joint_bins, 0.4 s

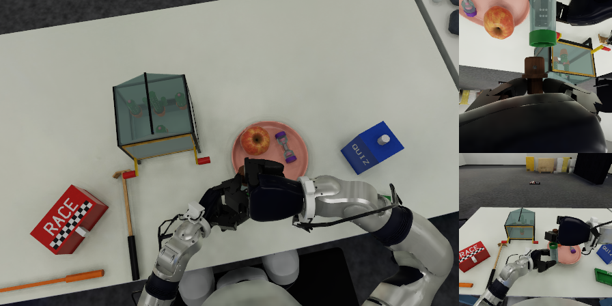R joints -48 -65 43 -20 -63 -31 -22, 301 -43 226, 73 24 -64, -33 94 -2, 18, tips -19 72 129, -19 96 123, -47 35 52. L joints -7 15 -30 -10 -41 40 4, 261 -50 101, -16 -96 24, 92 -23 -31, 32, tips 21 64 132, 18 100 130, 49 36 55. Camera 181 6 755, 30 -5 -95, -18 -98 0

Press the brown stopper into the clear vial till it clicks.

129 133 130 126 125 132 133 0 128 128 128 128 128 128 128 128 128 128 128 128 128 128 128 128 0 128 128 128 128 128 128 128 128 128
